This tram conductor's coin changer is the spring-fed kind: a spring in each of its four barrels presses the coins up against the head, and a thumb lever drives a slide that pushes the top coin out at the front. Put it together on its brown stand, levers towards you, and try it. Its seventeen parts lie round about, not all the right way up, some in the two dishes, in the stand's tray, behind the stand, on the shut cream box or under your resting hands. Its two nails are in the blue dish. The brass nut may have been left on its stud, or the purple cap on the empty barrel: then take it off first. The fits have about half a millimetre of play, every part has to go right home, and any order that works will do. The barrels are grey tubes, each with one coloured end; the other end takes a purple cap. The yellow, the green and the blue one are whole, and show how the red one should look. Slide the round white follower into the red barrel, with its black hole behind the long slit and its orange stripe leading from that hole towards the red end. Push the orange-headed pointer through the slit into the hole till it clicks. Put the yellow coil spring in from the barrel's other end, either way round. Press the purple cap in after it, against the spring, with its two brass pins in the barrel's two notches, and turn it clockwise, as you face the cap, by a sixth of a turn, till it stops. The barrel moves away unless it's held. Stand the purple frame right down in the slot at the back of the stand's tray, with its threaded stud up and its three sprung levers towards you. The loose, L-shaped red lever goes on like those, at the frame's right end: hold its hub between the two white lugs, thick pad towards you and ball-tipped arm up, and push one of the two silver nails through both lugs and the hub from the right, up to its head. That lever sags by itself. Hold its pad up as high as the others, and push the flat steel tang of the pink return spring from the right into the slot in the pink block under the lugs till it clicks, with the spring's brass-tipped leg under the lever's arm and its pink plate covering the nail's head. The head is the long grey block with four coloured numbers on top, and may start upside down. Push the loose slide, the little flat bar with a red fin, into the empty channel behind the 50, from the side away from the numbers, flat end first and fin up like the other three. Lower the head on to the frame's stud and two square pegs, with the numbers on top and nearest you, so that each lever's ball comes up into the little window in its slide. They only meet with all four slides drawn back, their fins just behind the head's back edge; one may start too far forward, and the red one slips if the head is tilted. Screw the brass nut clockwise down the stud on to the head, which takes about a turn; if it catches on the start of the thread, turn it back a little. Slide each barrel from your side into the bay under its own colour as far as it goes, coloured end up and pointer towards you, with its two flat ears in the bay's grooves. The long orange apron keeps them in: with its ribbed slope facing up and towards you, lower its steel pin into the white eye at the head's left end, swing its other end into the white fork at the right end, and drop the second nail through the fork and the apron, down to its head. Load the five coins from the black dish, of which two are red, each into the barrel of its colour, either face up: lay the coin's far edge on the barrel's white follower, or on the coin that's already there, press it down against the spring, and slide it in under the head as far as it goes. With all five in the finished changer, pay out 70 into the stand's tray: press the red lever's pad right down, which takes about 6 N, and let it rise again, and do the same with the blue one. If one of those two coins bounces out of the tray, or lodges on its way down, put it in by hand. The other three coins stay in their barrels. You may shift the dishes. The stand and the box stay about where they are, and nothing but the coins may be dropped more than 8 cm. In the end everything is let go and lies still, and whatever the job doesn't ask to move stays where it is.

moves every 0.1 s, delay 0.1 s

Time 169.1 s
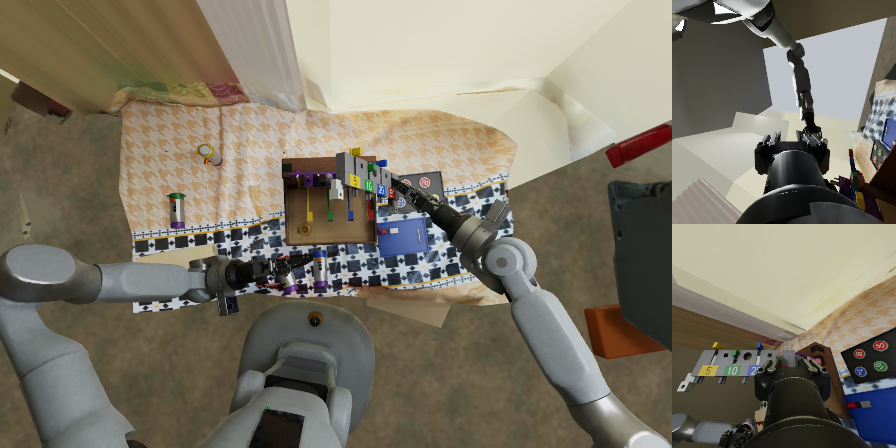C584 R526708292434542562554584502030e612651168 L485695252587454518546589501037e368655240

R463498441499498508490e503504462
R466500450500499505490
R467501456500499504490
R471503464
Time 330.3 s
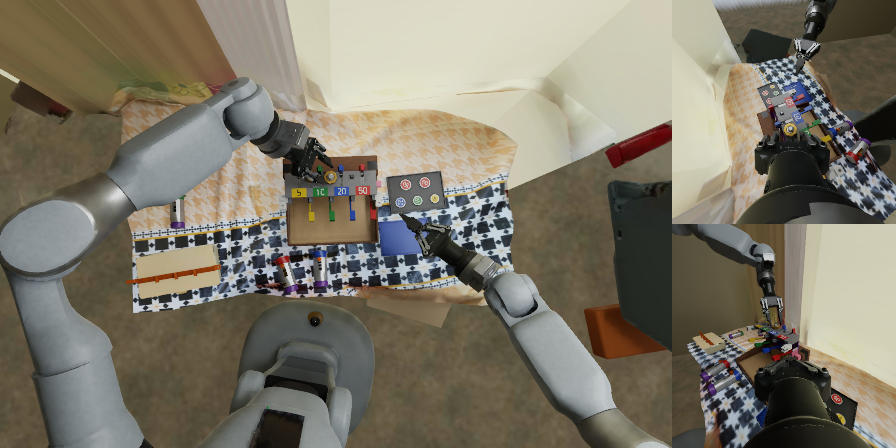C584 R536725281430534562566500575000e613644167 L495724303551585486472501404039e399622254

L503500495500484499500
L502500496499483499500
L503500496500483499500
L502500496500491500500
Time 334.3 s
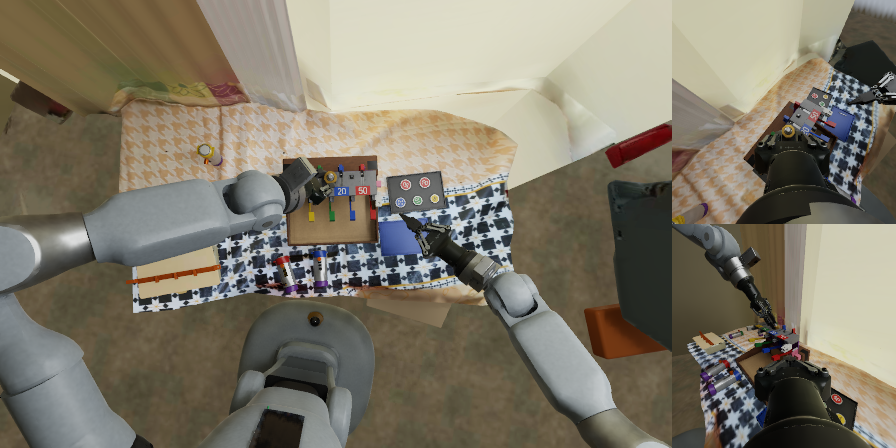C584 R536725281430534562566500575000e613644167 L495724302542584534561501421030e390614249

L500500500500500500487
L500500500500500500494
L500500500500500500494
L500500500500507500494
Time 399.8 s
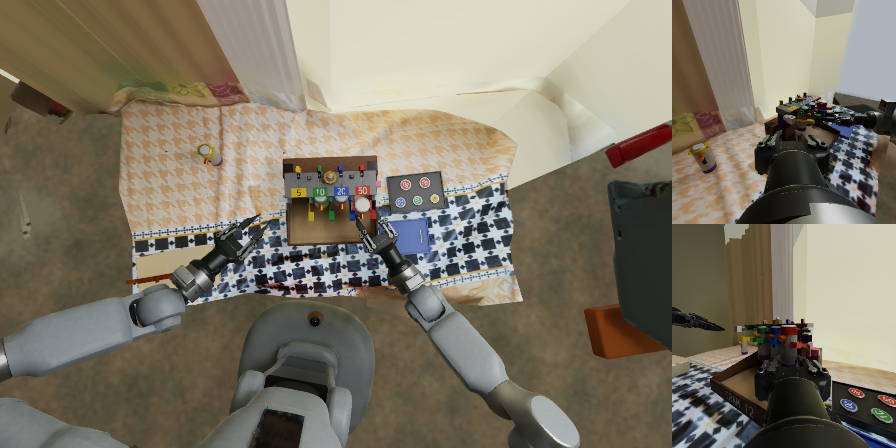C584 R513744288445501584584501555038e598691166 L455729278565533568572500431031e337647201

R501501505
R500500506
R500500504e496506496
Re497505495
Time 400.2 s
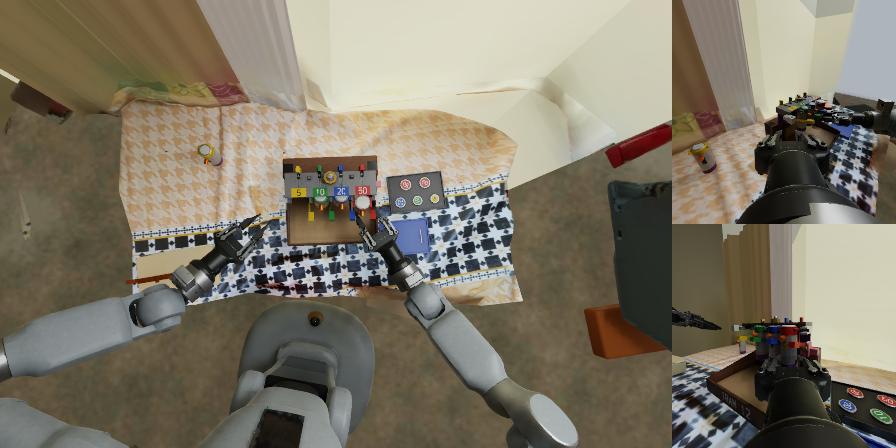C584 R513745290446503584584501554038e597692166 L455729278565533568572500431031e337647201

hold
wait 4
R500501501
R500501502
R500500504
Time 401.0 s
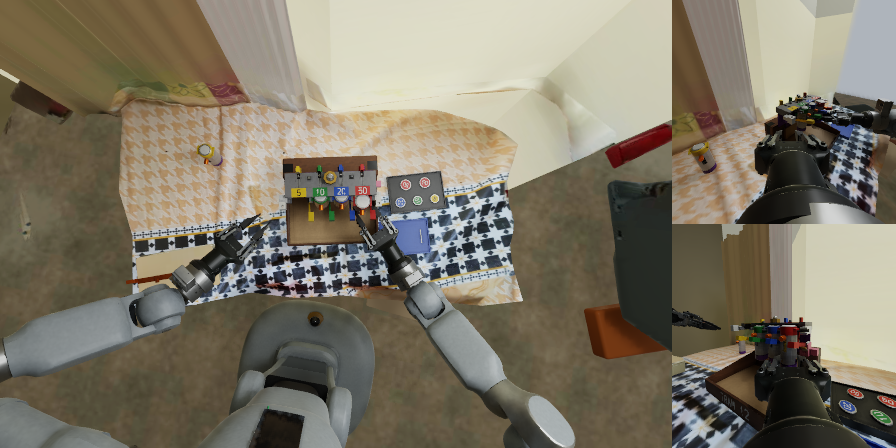C584 R513745290446502584584501554038e596693165 L455729278565533568572500431031e337647201

R500500504e496506497
R500500505e495507496
R501500502
hold
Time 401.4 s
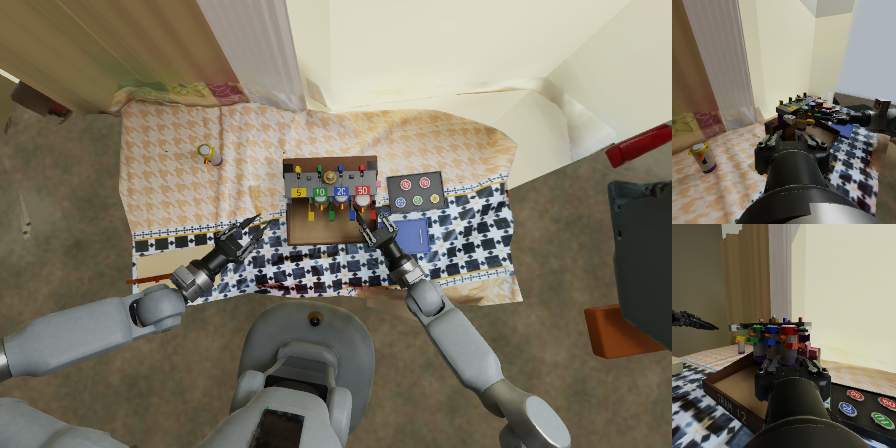C584 R513745292446503584584501554038e595695165 L455729278565533568572500431031e337647201

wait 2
R500500502
R500500504
R500500506
R500500506
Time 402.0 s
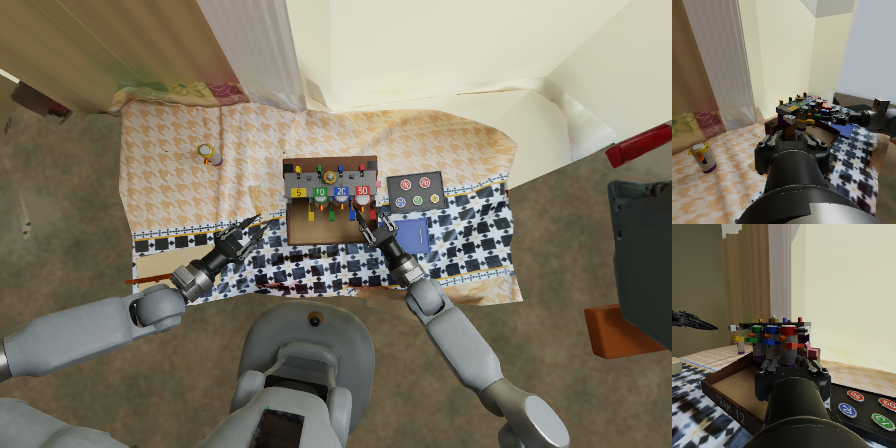C584 R513745293446502584584501554038e595695165 L455729278565533568572500431031e337647201

R500500506
R500500506e495507498
R500500504e495506497
hold
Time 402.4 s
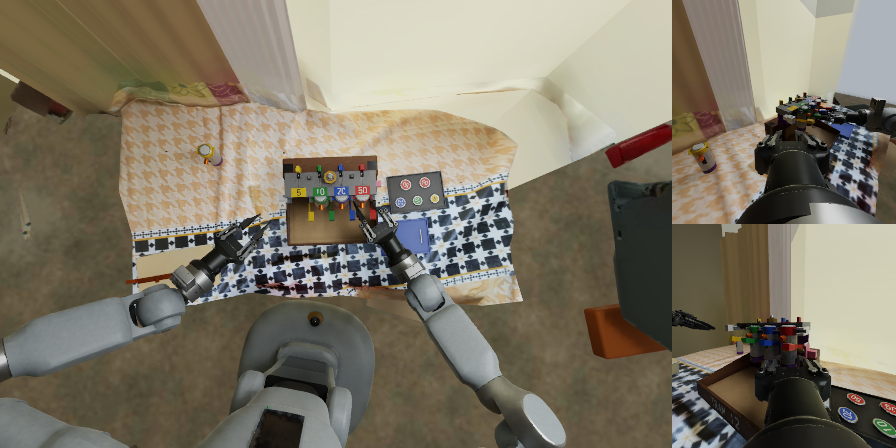C584 R513745295446503584584501554038e594696165 L455729278565533568572500431031e337647201

hold
hold
R500500501500500500514
R500500501500500500508
R500500500500500500506
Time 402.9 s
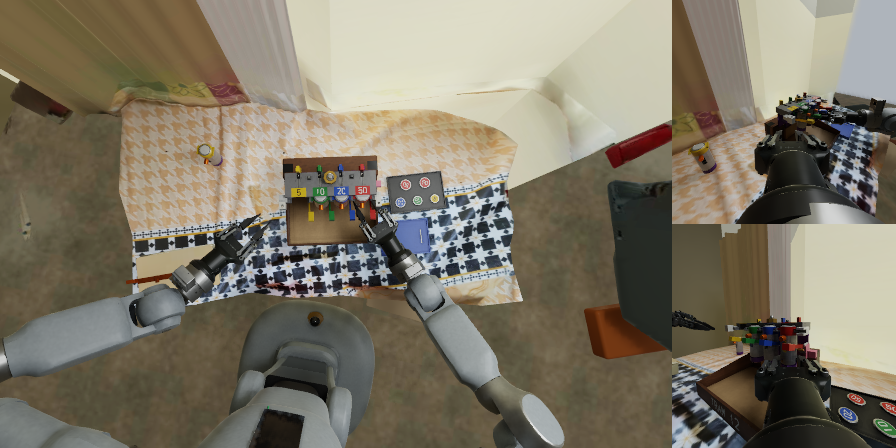C584 R513745295446502584584501554045e594697165 L455729278565533568572500431031e337647201

hold
hold
hold
L491504508500501500524
L483507515500503500524
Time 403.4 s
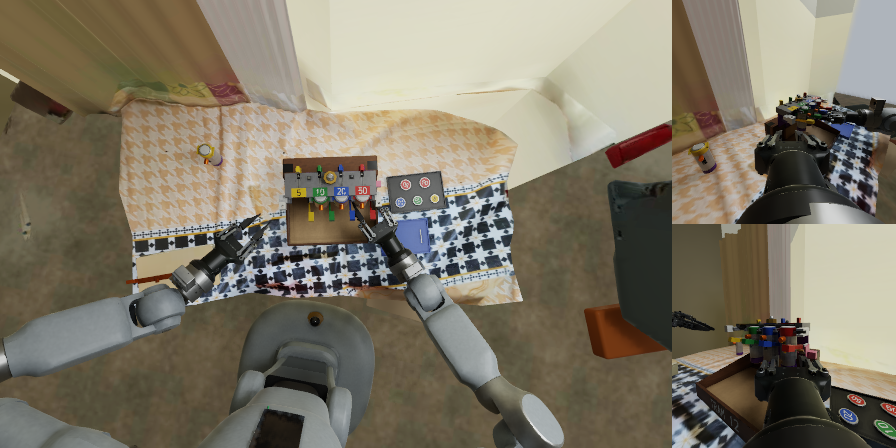C584 R513745295446502584584501554045e594697165 L455730278567534567571499430038e337646201

R504501494 L465512530500503501516
R508501488 L455515539500504501505
R511501481 L446520543501505502500
R512500477e506495477 L443523541501506502500
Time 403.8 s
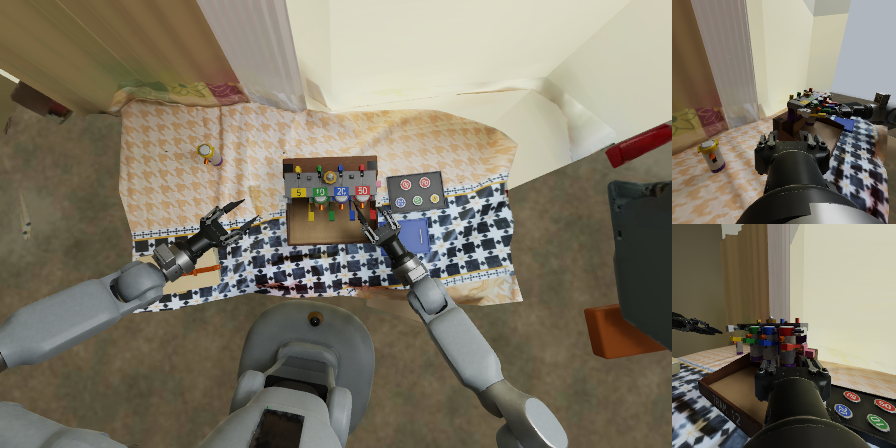C584 R516744291446502584584501554045e596695161 L441736289572534560565498424054e337646200

R516499473e508493473 L442527537501506502500
R519499471 L442528533501506503500
R521490476496496496500 L445530526501505503500e507517512
R522482481494492493500 L449529522501505502500e508522512
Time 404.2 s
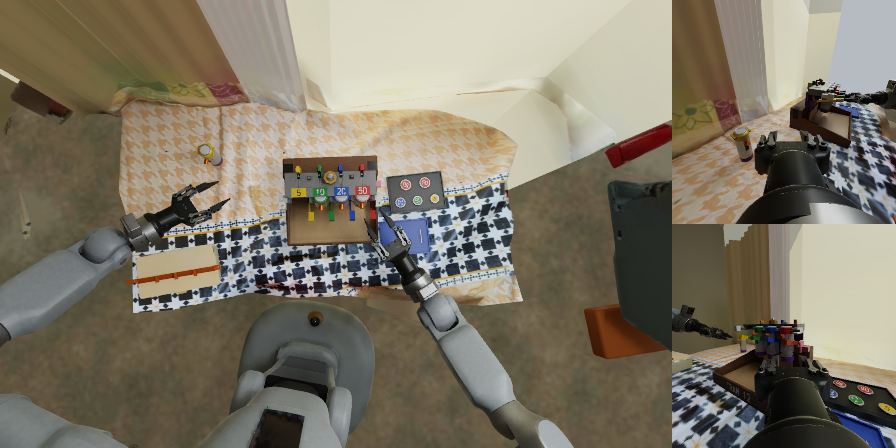C584 R523745280444506582583501556045e601688153 L421746300578534552556499417054e340650206

R530472492494490490500e522459487 L452530524500506502500
R534475496491489489500e518462491 L451530532500506503500
R528473505491490491500 L464526538501506503500
R518475511491490492500 L476522541501506503500
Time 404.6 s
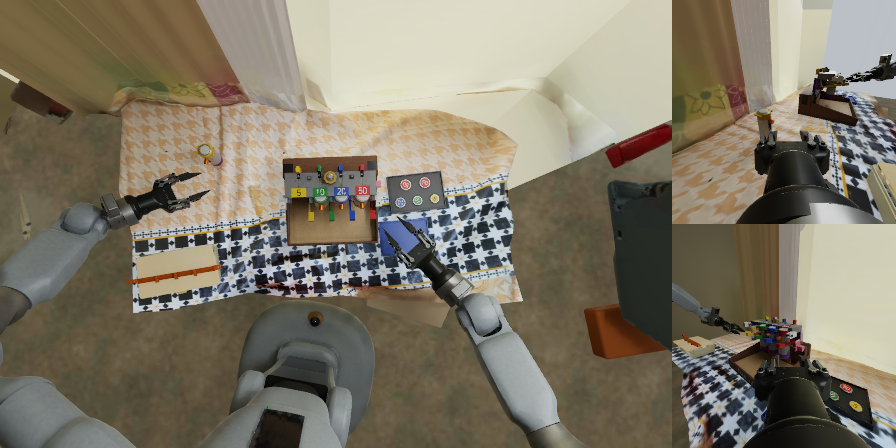C584 R535736277434525571573498569045e608675150 L406757309583536542546499411054e348662216

R507480511493492495500 L490513539501504502500e536540527
R506484511495496497500 L495508536501502502500e535535521
R502494505497498498500 L496504526500501501500
R500497503 L497503519
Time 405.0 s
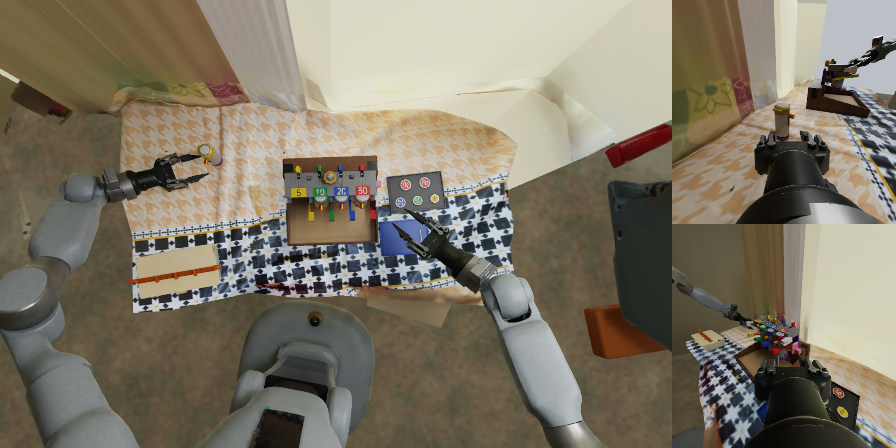C584 R537729281430534563567500574045e610671153 L407761322586536536539499408054e360675226

R499500501 L494502510
R500501500 L495499505
L498499502
hold
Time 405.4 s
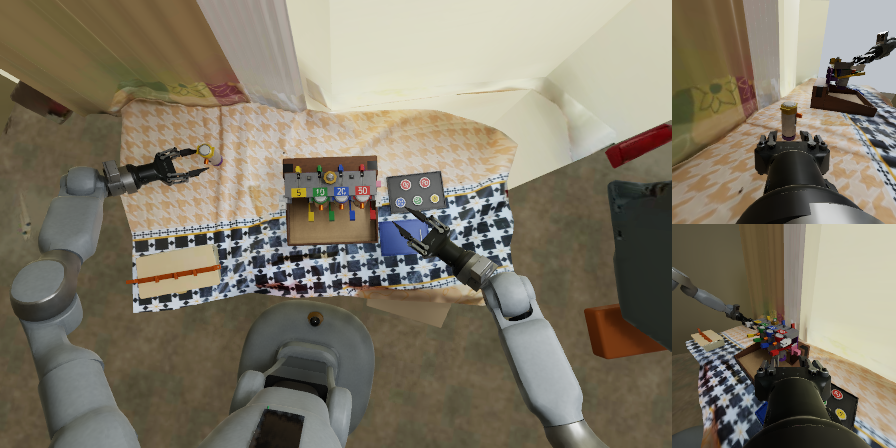C584 R537730281430535562567500575045e610670153 L405762324585537537540499408054e364677228

hold
hold
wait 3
L506501502500500500491
L511502503500500500491
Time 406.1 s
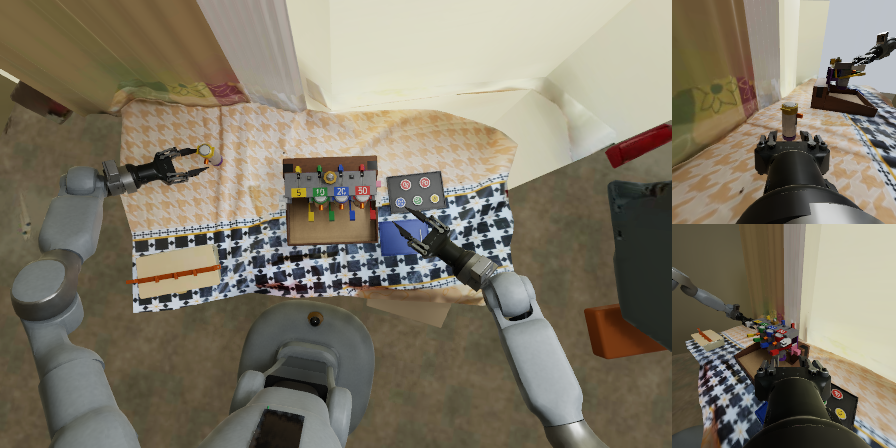C584 R537730281430535562567500575045e610671153 L406762325585537537540500409052e365678229

L514503503500500500494
L511504501
L507503500
L505503500
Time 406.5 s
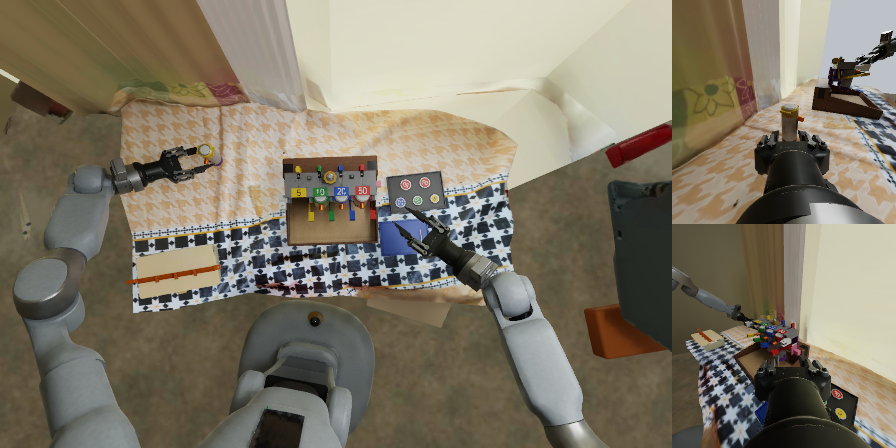C584 R537730281430535562567500575045e610671153 L410763326585536538541499409047e365678229

L505503501
L506503501
L506504502
L504504502
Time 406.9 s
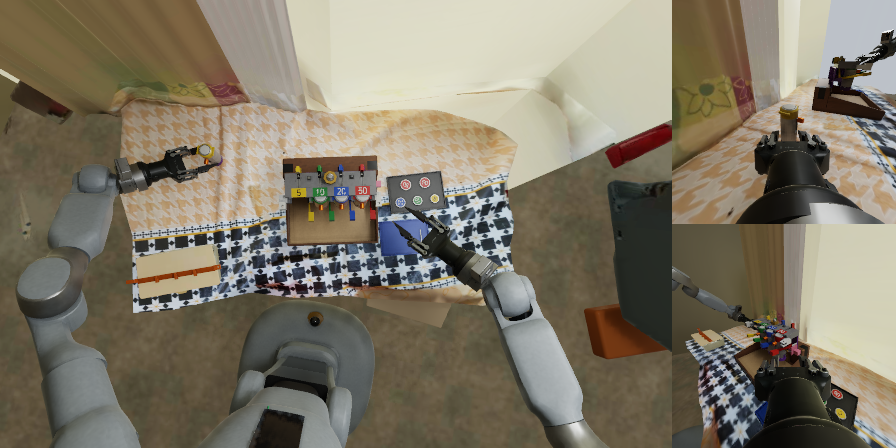C584 R537730281430535562567500575045e610671153 L412763327585536537540499409047e366678230

L502503501500500501460
L499502500500500501460e498502496
L499501499500500500464e498503496
L499500500500499499463
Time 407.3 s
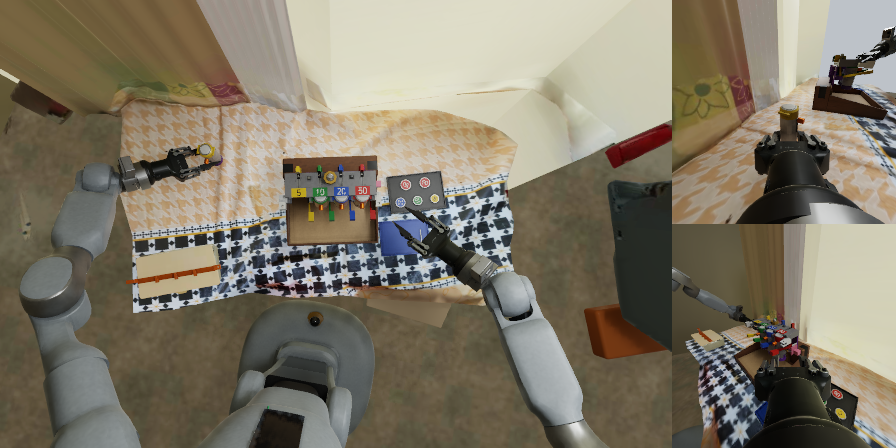C584 R537730281430535562567500575045e610671153 L413764327585537537540500408038e367679230

L499501499500500500463
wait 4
L499489499
L499477499
L508470490
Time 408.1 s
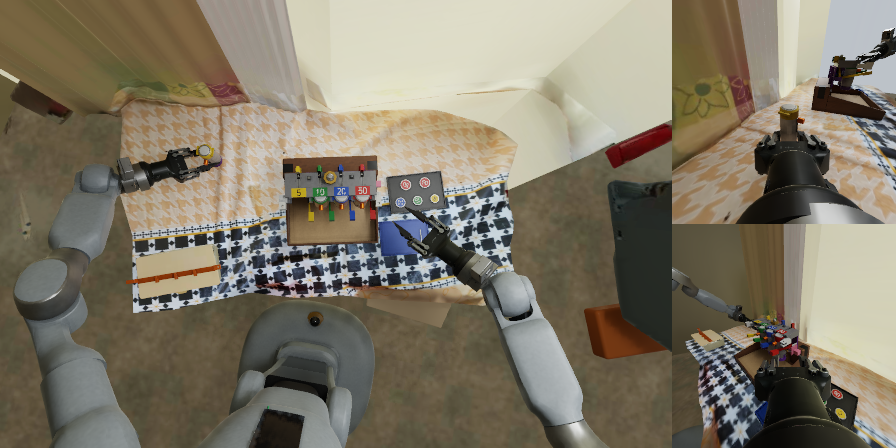C584 R537730281430535562567500575045e610671153 L412761326585538538541500409038e362675227

L519471479500500499490
L534476458498501499490
L541476448498500499490
L548477442e469475462
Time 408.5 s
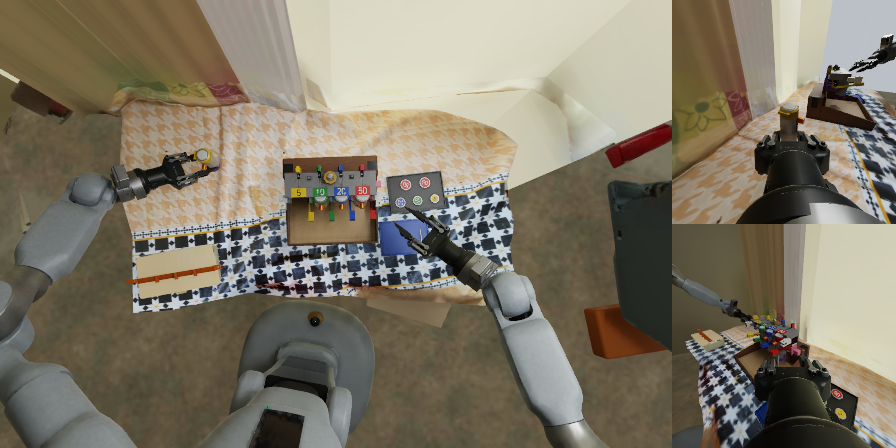C584 R537730281430535562567500575045e610671153 L419751315583539541544500410038e348663216

L552479443499501498490e477482466
L555483449499500499490
L558488451499500499490
L559492451499500499490
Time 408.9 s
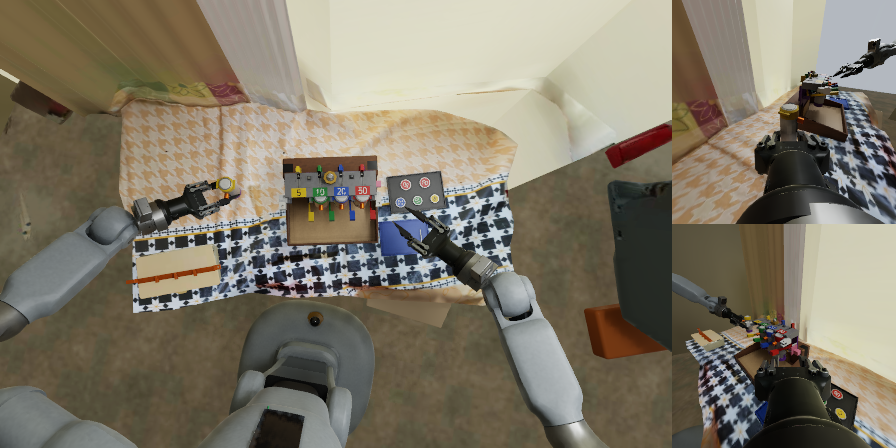C584 R537730281430535562567500575045e610671153 L438746297582540542546499411038e340656206

L556497449499499499490
L552497450500499499490
L550497449500499499490
L549496461500498498490e504518500
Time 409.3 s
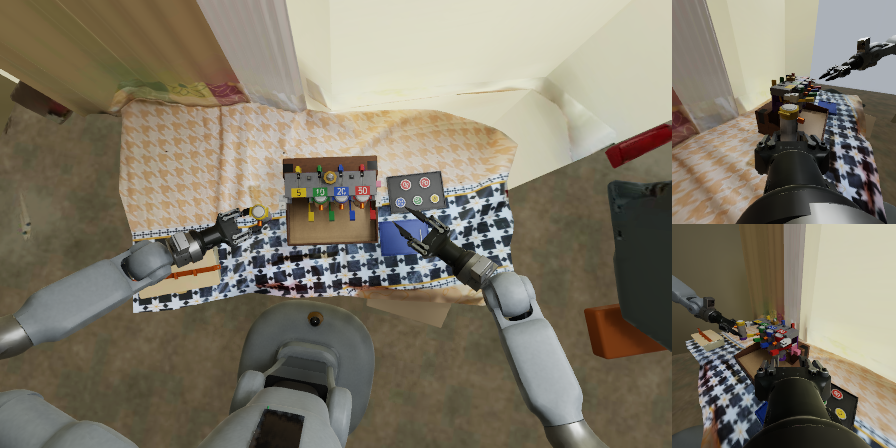C584 R537730281430535562567500575045e610671153 L458746279580540545549500413038e340657205

L550496470500498497490e508526504
L542495487501497497490
L536495495501497498490
L525496500
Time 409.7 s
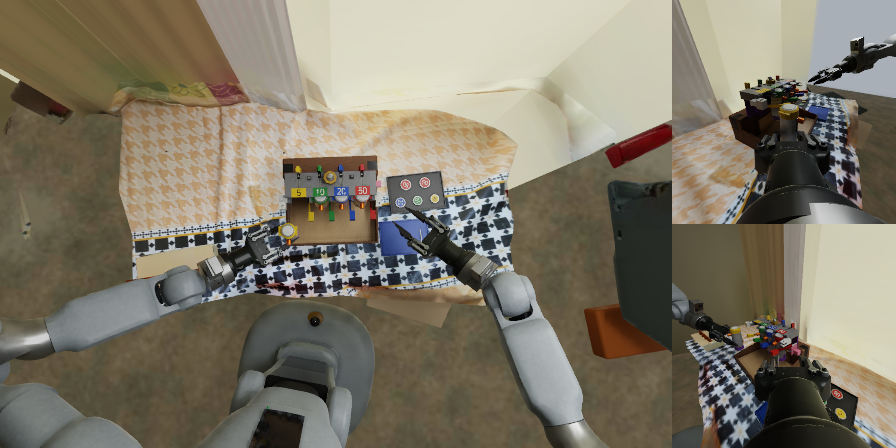C584 R537730281430535562567500575045e610671153 L475746272578538549553499415038e343665207

L518496499501499498490
L507498501
L503498500
hold
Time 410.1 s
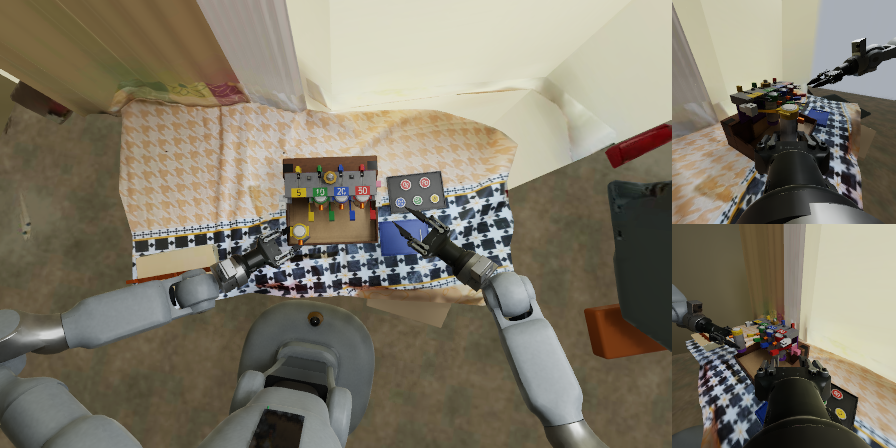C584 R537730281430535562567500575045e610671153 L480745272579537550554499416038e345669209

L500498501
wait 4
L501498505
L502498510501500500490
L501499513
L501500512
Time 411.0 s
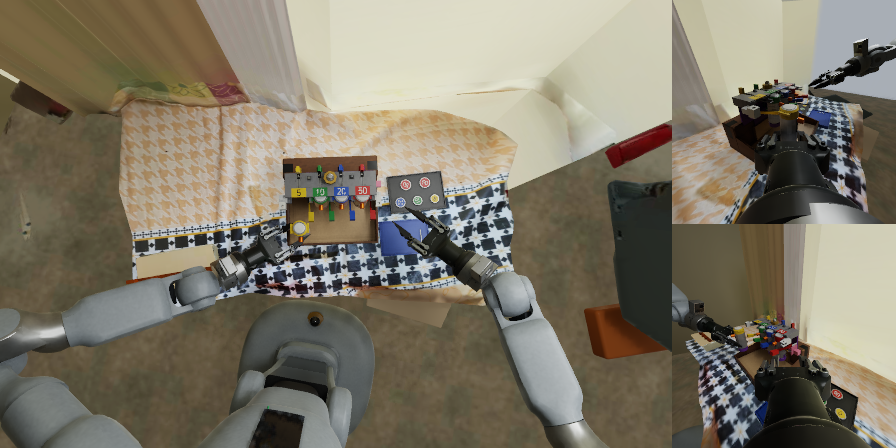C584 R537730281430535562567500575045e610671153 L480745275579536550554500416038e346669210

L500500512
L500500513
L500500514
L500500513
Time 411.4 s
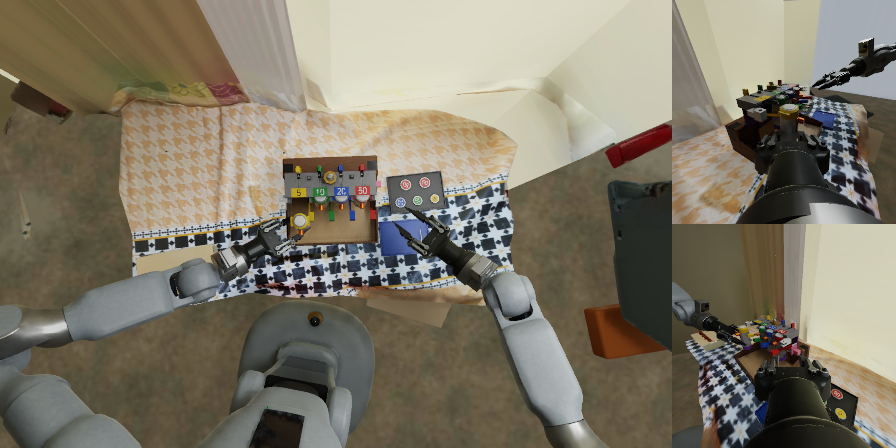C584 R537730281430535562567500575045e610671153 L480745279579536550554500416038e347669211

L500500511
L500501507
L500500506
L500500506
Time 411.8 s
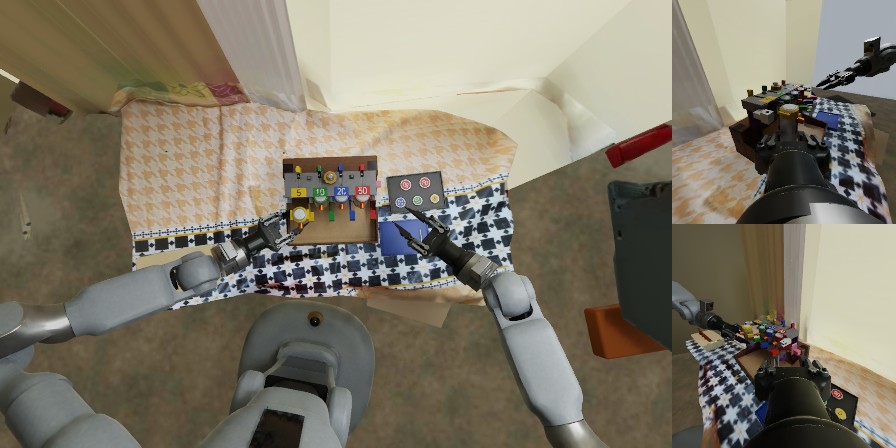C584 R537730281430535562567500575045e610671153 L479745282578536550554500416038e347670212

L500500507
L500500507
L501500507
L501499506
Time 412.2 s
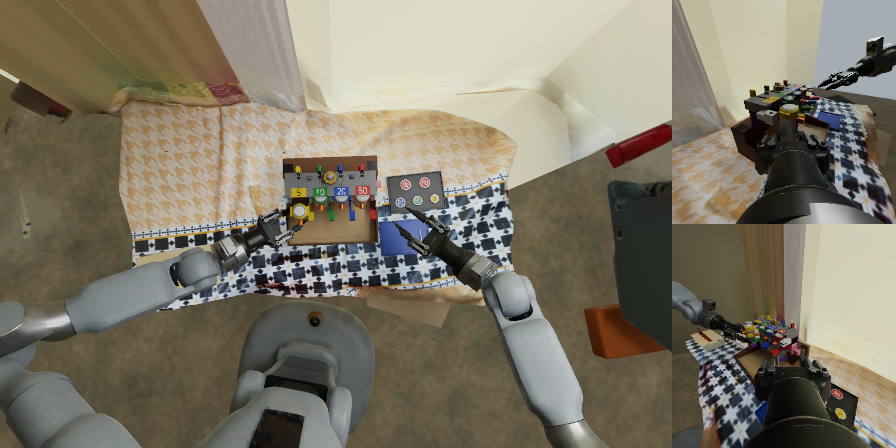C584 R537730281430535562567500575045e610671153 L479745285578536550554500416038e348670212

L500500503
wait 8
L500500501
L501500501
L500500502500501500490
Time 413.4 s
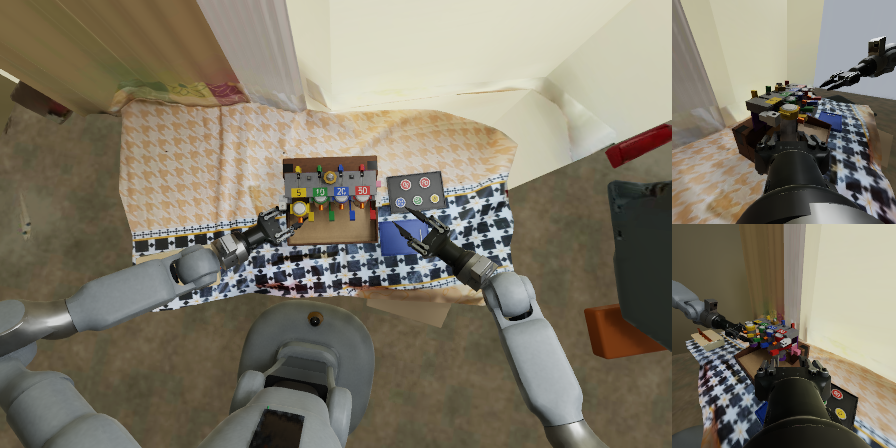C584 R537730281430535562567500575045e610671153 L479745286579536550554500416038e348670213

L500500503
L499500505
L500500504
L500500504
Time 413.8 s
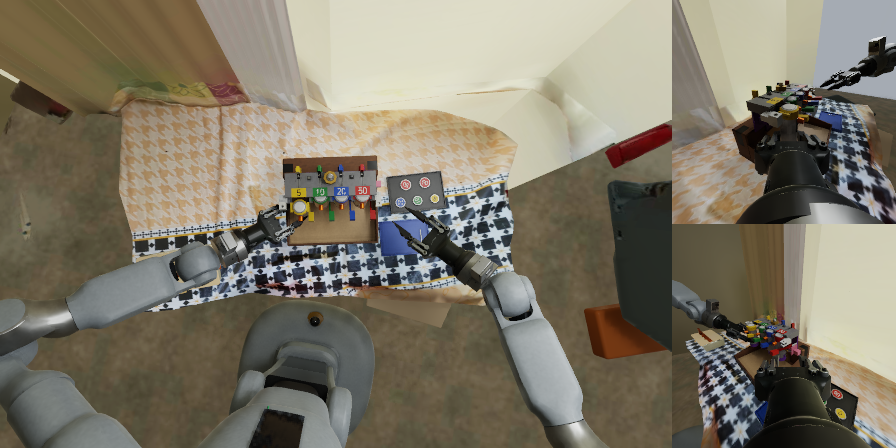C584 R537730281430535562567500575045e610671153 L479745287579536549553500415038e349670213

L500500504
L500501504499500500490
L500500505
L500500504
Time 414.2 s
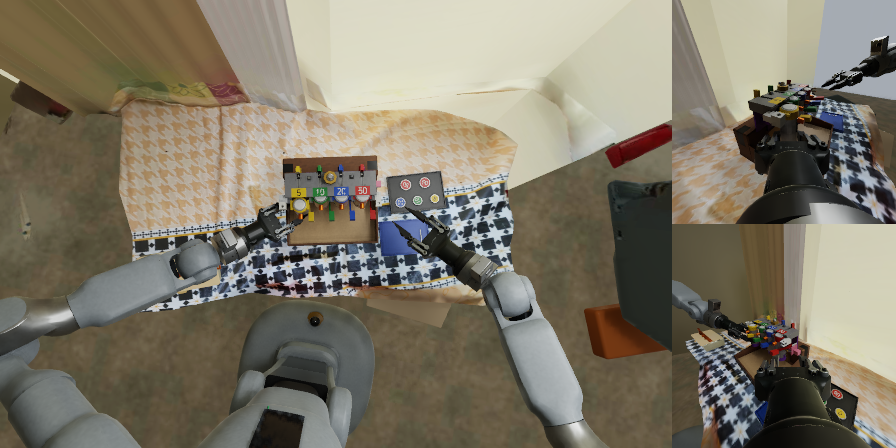C584 R537730281430535562567500575045e610671153 L479745288579537549553499415038e349670214

hold
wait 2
L500500501
L500500502
L500500503
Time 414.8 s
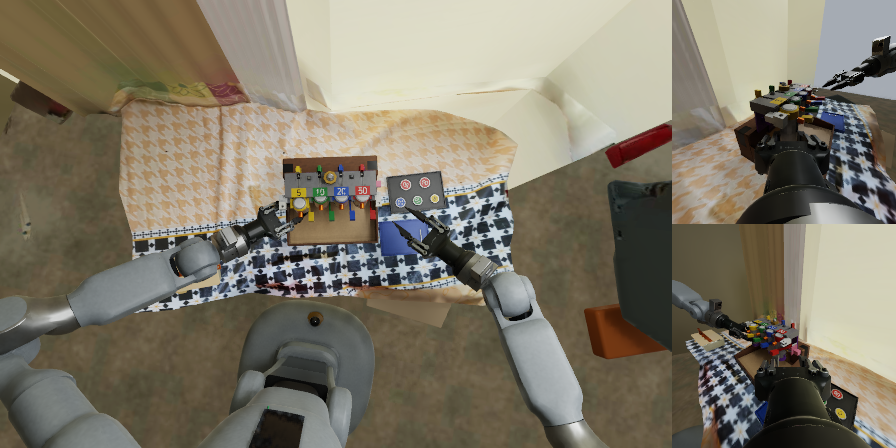C584 R537730281430535562567500575045e610671153 L479745289579537549553499415038e349671214

L500500503
L500500504
L500500504
L500500502
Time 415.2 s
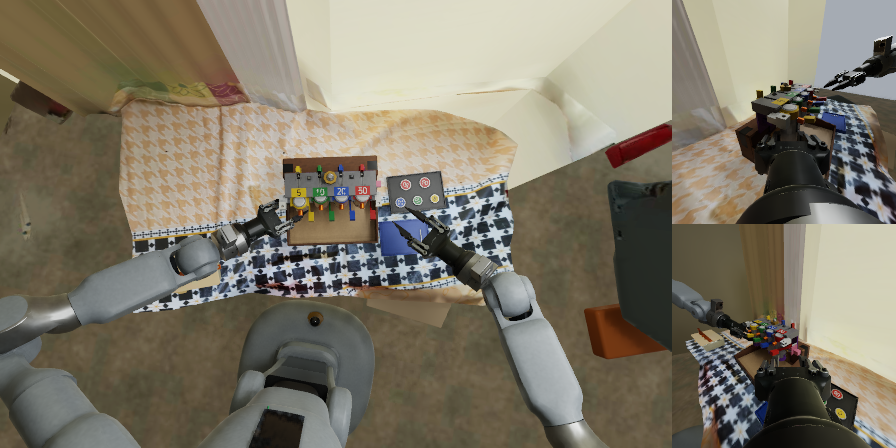C584 R537730281430535562567500575045e610671153 L479745291579537549553499415038e349671215

hold
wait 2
L500500503
L500500505
L500499505
